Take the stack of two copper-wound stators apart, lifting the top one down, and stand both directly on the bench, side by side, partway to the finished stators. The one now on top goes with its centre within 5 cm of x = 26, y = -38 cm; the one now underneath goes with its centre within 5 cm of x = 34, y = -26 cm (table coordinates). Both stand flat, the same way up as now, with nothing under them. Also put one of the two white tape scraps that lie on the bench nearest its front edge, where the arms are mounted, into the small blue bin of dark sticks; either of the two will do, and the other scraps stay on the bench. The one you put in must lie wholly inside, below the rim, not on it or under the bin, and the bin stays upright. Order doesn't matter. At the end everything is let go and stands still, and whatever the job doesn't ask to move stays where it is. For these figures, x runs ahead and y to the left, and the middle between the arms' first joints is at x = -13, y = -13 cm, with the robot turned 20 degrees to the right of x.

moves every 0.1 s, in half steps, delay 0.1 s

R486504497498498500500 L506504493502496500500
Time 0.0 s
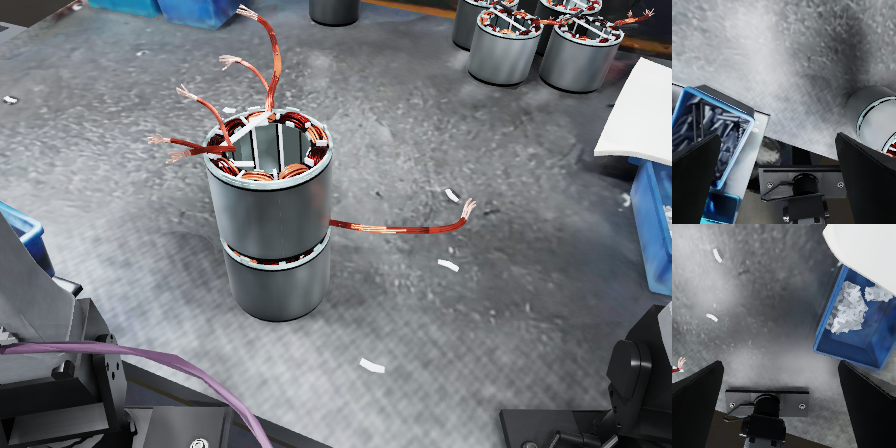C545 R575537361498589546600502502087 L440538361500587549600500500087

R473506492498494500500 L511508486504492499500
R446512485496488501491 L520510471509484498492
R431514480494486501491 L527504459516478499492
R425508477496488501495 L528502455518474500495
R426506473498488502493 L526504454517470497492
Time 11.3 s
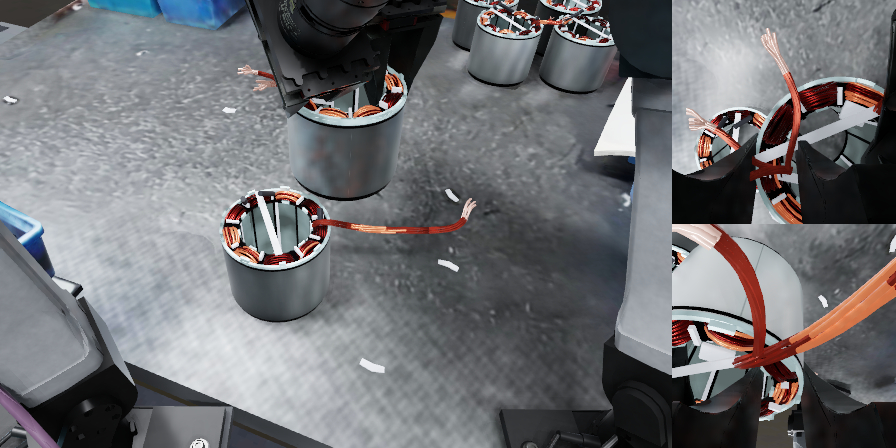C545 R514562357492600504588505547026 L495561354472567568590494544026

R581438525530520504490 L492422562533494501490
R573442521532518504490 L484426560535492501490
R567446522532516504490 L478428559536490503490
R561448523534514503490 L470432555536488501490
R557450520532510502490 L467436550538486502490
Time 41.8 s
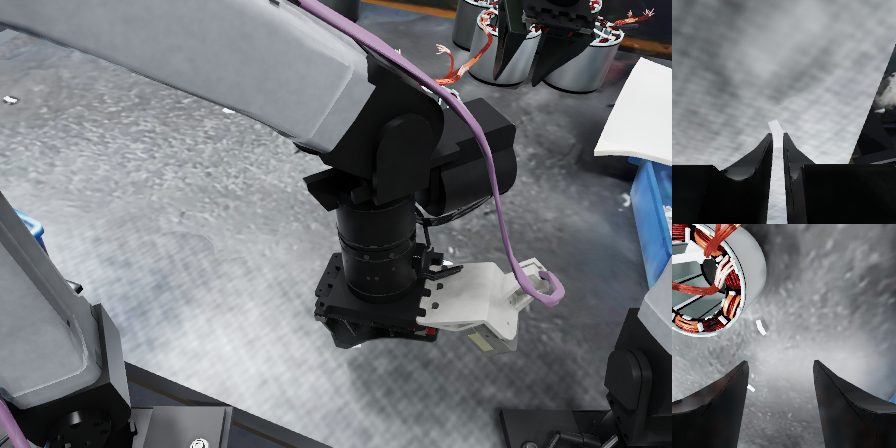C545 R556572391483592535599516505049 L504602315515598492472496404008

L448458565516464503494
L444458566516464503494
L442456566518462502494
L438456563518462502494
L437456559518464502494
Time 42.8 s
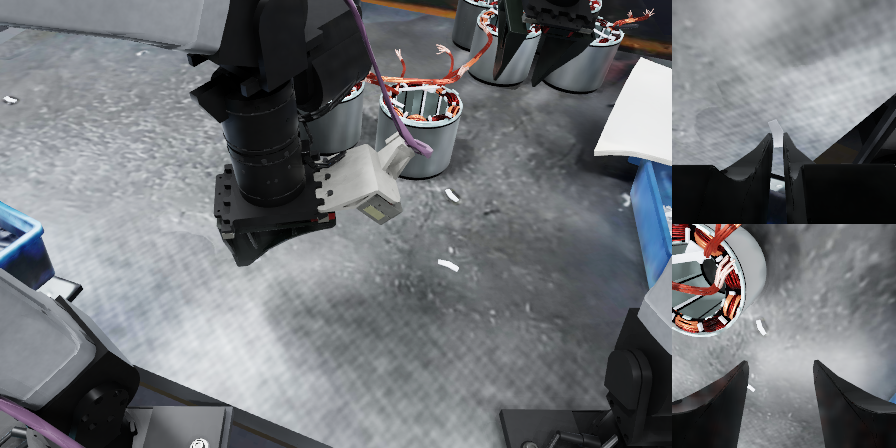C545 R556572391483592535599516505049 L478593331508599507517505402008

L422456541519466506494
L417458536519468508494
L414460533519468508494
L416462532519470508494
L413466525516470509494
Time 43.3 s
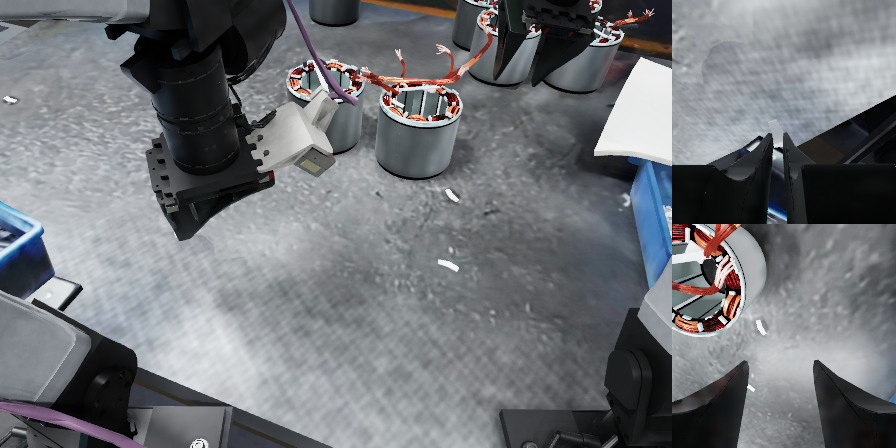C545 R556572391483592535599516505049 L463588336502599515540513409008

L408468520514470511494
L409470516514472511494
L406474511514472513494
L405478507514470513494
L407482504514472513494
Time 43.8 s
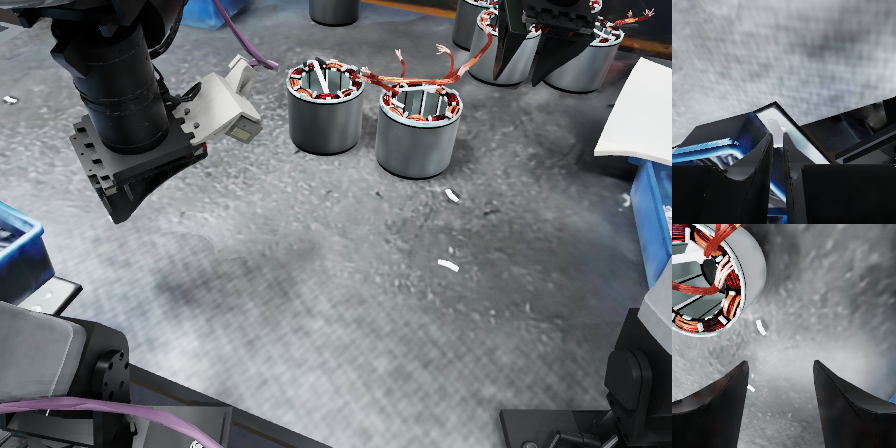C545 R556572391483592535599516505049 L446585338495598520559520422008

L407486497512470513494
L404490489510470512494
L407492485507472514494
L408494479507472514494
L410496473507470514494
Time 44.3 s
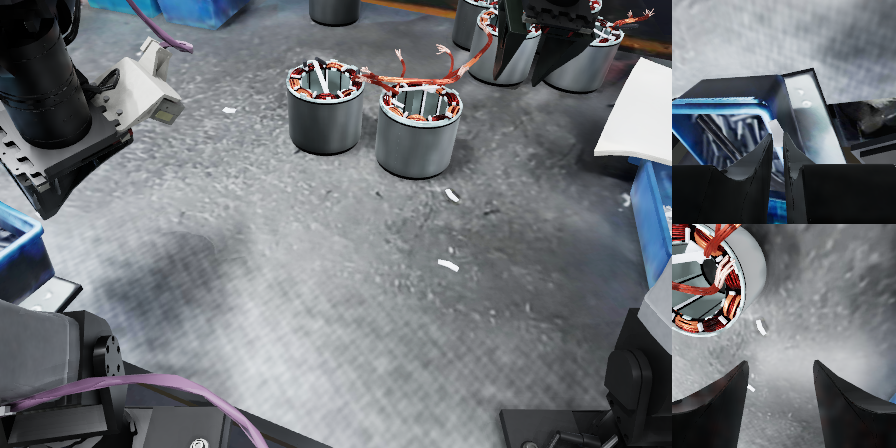C545 R556572391483592535599516505049 L429585338486596525574527438008

L412496470508470512494
L415502466508470512494
L416510460508470512494
L429512459504474511494
L439520461502476509494
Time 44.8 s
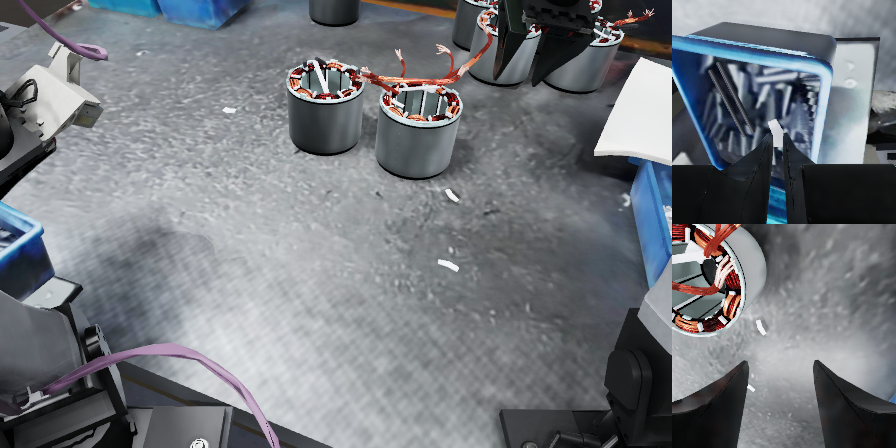C545 R556572391483592535599516505049 L412587332474593526584535458008

L442528466504478509494
L455530468501486506494
L471526474498494502494
L485514485
L491506492
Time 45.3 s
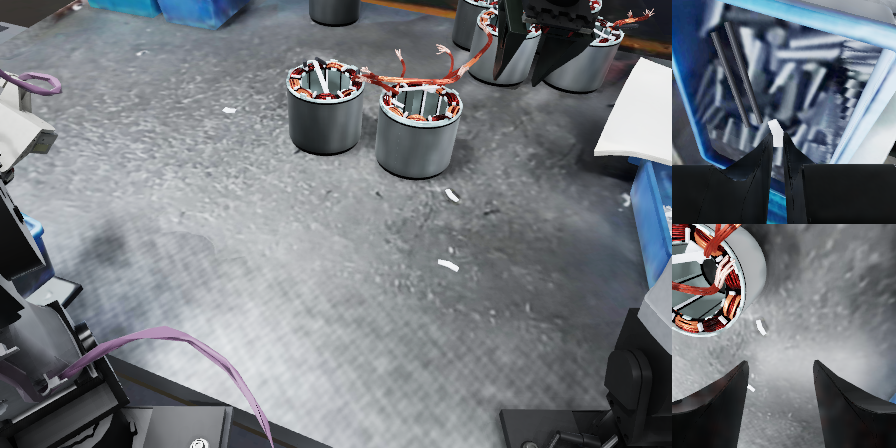C545 R556572391483592535599516505049 L404592327469592525586538467008

L495502495500500502520
L493502494500498502520
L495502493500498500515
L495500495
L495500493
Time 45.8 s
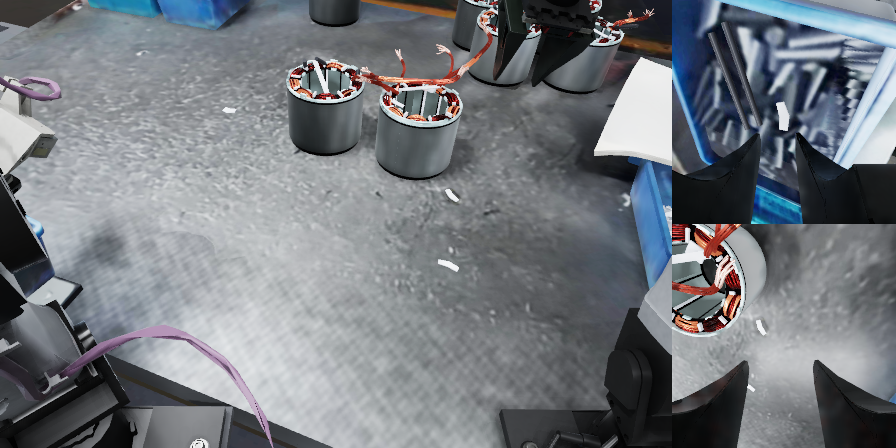C545 R556572391483592535599516505049 L404592328469592525586538466026

L495500493
L495486493
L498474489
L502448488
L499420496505496505500
L491404502510496510500
L493410503510496510500
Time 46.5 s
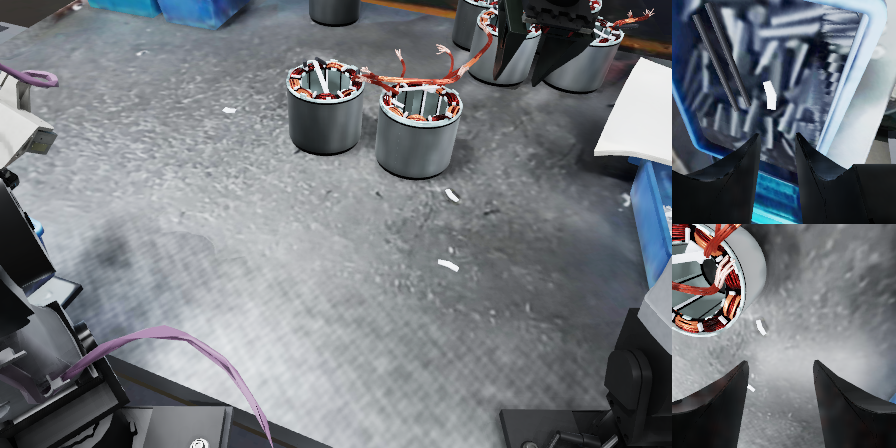C545 R556572391483592535599516505049 L406586325472594522587534465026

L493438503509496508500
L491458504507496507500
L491472502505496507500
L492474500505496505500
L492476500505496505500
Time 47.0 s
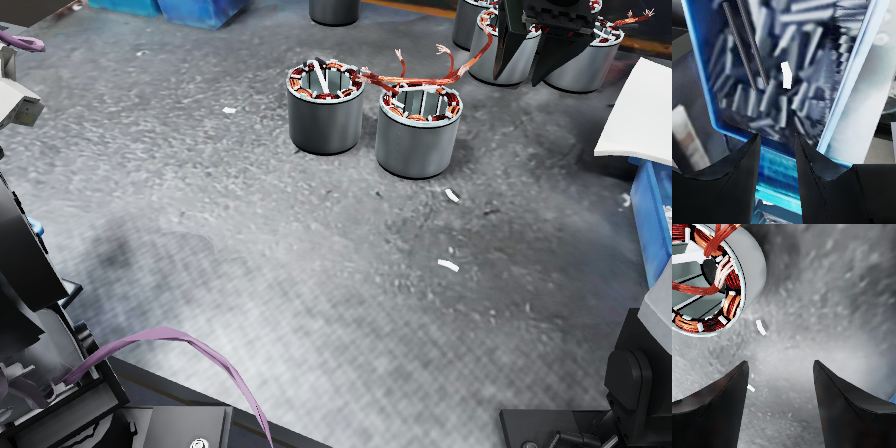C545 R556572391483592535599516505049 L406581325471593523587536465026

L491474502505496505500
L491474502505496507500
L491474502505496505500
L491476502505496505500
L491476502505496505500
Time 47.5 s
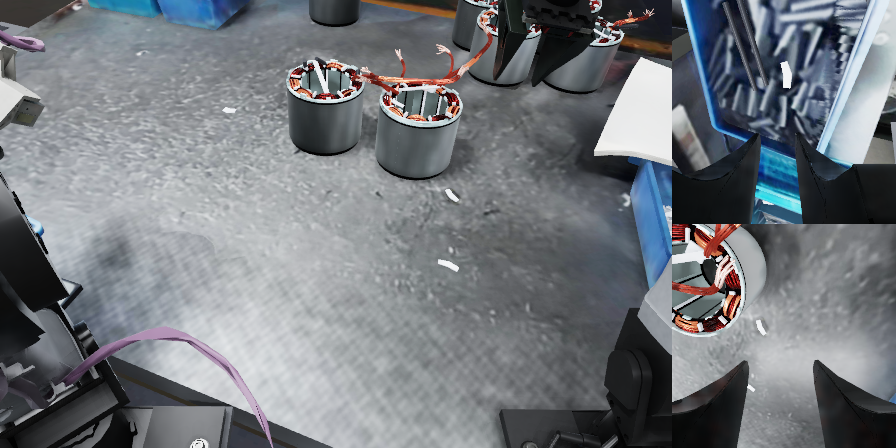C545 R556572391483592535599516505049 L406581325471593523587536465026

L491476502505496505500
L491476502505496507500
L491476502505496505500
L491476502505496505500
L491476502505496505500
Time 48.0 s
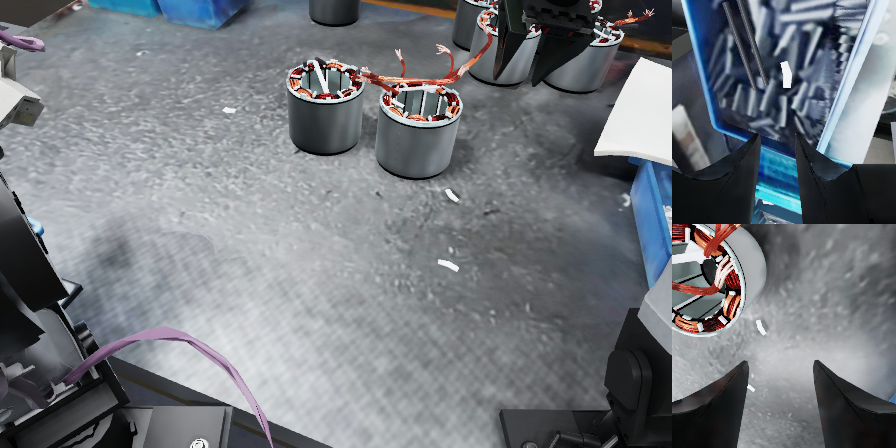C545 R556572391483592535599516505049 L406581325471593523587536465026

L491476502505496505500
L491476502505496507500
L491476502505496507500
L491476502505496505500
L492476500505496505500
L491476502505496505500
L491476502505496505500
L491476502505496505500
L491476502505496507500
L493476503505496505500
L491476502505496505500
L491476502505496505500
L491476502505496505500
L491476502505496505500
L491476502505496507500
L491476502505496505500
L491476502505496505500
L491476502505496505500
L491476502505496505500
L491476502505496507500
done
